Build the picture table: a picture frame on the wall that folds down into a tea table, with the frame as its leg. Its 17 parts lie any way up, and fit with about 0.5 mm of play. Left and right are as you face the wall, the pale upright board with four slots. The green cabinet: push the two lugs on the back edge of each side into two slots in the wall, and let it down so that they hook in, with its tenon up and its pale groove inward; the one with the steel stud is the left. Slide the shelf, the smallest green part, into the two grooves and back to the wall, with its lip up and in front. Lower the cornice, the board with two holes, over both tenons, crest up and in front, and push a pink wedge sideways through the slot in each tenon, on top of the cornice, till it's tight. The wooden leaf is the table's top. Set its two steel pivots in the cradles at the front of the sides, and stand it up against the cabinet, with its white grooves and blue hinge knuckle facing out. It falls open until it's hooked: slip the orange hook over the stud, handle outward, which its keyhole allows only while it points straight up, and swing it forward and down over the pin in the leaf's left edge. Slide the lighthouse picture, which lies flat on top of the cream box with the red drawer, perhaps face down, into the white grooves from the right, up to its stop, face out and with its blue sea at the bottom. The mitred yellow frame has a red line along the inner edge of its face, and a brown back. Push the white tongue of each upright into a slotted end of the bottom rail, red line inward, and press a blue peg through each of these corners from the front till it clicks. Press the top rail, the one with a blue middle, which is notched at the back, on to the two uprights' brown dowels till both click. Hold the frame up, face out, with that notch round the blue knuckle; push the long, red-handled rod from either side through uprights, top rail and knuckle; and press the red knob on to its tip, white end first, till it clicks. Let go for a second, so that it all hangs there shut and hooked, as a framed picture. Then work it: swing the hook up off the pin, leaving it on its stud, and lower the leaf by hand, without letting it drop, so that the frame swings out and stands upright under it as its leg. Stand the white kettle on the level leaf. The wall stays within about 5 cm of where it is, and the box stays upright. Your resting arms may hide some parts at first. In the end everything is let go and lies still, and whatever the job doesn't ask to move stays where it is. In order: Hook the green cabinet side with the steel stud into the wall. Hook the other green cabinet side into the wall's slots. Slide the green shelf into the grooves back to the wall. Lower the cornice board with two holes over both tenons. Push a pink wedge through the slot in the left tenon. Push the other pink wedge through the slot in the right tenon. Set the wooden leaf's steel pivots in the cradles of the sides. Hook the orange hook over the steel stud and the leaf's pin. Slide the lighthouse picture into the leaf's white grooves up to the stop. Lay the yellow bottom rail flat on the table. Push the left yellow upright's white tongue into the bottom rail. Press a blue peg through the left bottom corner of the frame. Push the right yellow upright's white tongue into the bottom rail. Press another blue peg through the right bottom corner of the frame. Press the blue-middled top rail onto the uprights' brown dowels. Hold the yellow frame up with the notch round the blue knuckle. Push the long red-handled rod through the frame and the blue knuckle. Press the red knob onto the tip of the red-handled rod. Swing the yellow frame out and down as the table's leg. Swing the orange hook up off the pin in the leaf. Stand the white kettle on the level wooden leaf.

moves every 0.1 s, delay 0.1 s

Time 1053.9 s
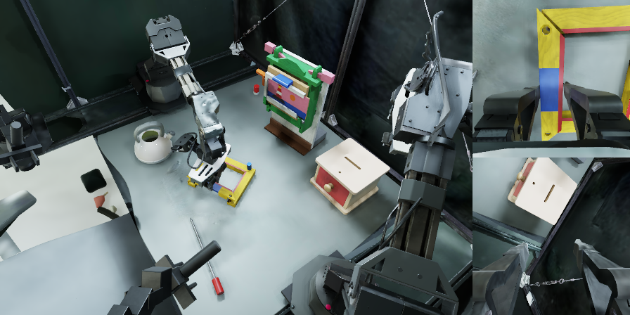C549 R575608363517589543531454583047 L480687386492600504452500412025

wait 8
L498499499
L497499498
L497500499
L497499498
L497499498
L498499498
L499499499
L499499498
L499499499
L499499498
L499499499
hold
L500501499
L500503499
L500504498
L500505498
L499507499
L499508499
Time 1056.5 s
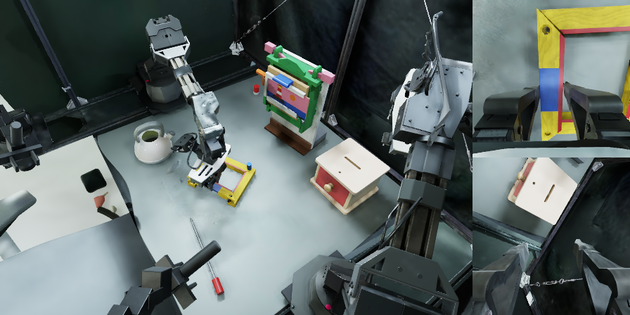C549 R575608363517589543531454583047 L480687386493600503452499413025

L499508499
L499507499
L499506500
L498506500
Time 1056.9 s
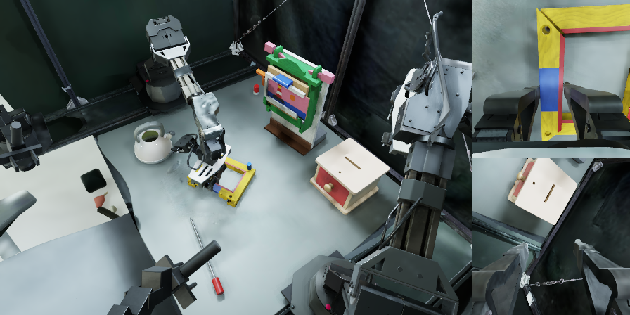C549 R575608363517589543531454583047 L480688386493600503452499413025

L499506500
L500505500
L499505500
L500505500
L499505500
L499505500
L499505500
L499505500
L499505500
L498505500
L499504500
L499503499
L499503499
L499503499
